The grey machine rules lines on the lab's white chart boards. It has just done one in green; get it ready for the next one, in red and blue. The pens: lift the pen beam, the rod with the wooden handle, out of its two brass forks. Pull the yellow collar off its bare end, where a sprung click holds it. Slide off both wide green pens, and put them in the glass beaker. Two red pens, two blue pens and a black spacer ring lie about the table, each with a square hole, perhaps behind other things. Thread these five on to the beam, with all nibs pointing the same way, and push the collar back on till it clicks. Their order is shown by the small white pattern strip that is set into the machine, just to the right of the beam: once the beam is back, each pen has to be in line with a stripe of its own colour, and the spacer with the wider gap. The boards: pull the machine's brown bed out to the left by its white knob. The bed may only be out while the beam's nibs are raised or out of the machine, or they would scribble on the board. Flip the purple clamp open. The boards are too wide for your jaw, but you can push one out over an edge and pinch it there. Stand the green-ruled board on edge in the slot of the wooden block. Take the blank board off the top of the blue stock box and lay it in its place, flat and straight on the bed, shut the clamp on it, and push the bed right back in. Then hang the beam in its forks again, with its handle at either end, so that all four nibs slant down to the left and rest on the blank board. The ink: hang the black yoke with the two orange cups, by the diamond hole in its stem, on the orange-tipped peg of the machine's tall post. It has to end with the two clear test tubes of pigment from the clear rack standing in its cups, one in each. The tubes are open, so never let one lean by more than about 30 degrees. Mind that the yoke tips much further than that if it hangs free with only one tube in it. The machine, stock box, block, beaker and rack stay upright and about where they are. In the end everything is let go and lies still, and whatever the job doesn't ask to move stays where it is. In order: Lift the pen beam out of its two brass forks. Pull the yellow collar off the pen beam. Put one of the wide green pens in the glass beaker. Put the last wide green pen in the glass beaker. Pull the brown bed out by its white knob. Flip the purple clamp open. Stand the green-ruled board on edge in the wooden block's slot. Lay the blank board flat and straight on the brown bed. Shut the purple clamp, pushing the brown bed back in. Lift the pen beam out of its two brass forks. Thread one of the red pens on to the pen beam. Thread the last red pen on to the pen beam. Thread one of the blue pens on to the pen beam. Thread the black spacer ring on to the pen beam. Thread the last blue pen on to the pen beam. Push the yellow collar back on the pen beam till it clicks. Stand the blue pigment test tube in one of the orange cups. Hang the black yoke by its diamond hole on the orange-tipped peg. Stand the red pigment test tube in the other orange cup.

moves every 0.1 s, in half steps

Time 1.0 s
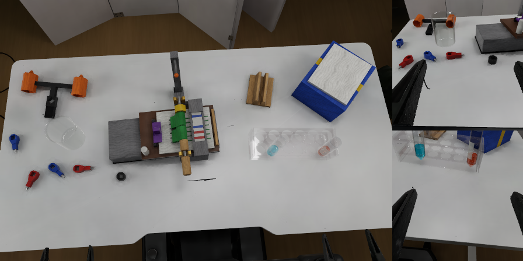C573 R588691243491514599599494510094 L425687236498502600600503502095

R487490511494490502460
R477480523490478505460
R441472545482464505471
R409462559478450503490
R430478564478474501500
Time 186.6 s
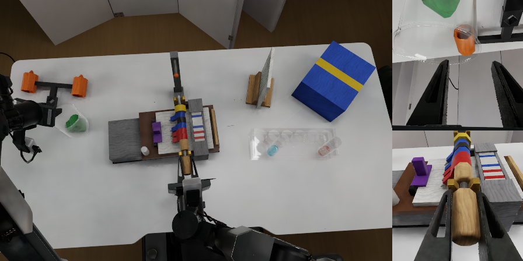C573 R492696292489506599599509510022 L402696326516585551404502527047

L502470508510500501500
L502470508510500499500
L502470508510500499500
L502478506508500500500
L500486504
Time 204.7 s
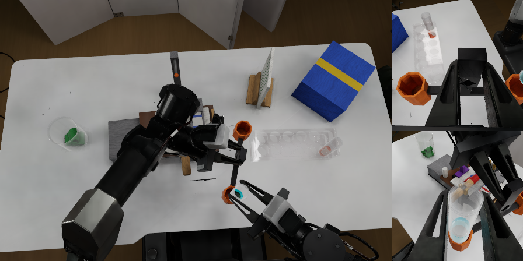C573 R518652266428523565567498575029 L525660283592535480479500402026

R500546502
R500552504
R502554502
R502554502496500494490
R500546502496500494490 L498496500
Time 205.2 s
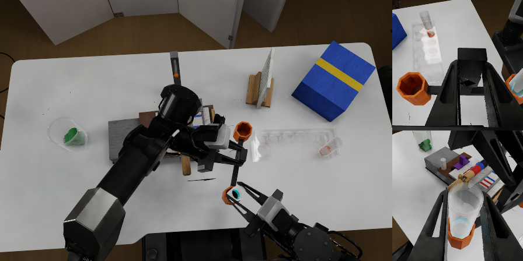C573 R518661266428523566567498574029 L525661283591535480479499402026

R500524500 L498496500
R500512500
hold
hold
hold
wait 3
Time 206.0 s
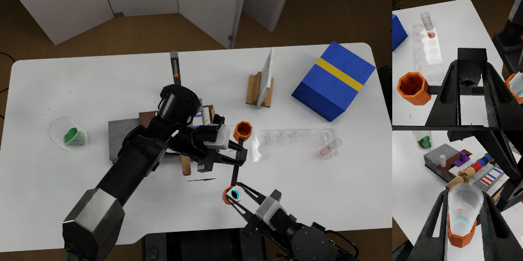C573 R518663266428524565567498574029 L525661283591535480479500402026

R500500500500500500529
R500500500500500500529
R500500500500500500520
hold
hold
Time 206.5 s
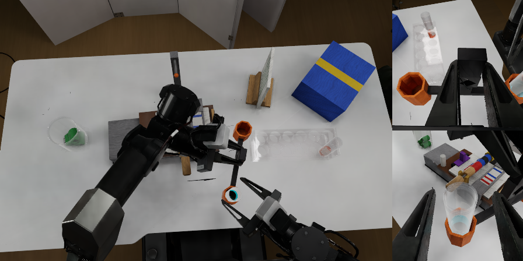C573 R518663266428524565567498574056 L525661283592535480479500402026

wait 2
R519494483
R536488468
R556484461500504504500
R566484466502506504500
R583508490500516500500
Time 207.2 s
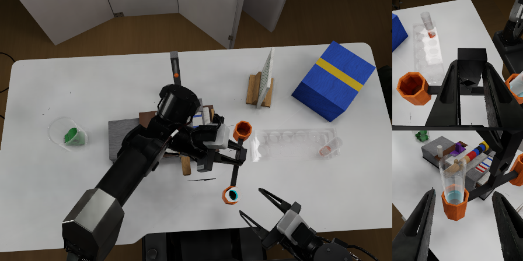C573 R529663260431525568569497572056 L525661283592535480479500402026

R595524515498526500500
R614542540496538500500
R625550553494546500500
R629554563490552497500
R628556571488554497500
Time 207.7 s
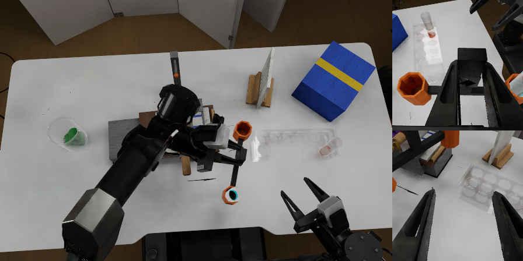C573 R557674271458530586590499544056 L525661283591535480479500402026

R628556571488556497500
R630562571486556495500
R625556561486548497500
R623552555486544499500
R596534539488532501500
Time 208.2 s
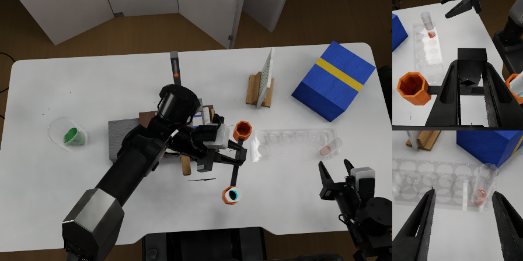C573 R586687286495540591600500506056 L525661283591535480479500402026

R569524528490522501500
R535508514496512500500
R514498507
R502496502
R500496502
R500496502
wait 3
